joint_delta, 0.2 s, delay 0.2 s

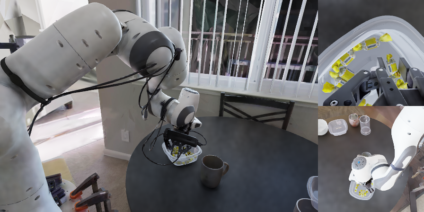R joints -9 57 21 -100 -19 148 -16, 595 152 21, -9 12 -99, -60 78 15, 28. Camera 55 -484 660, 52 75 -42, 83 -56 2

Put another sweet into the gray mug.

R502499498499500502500473
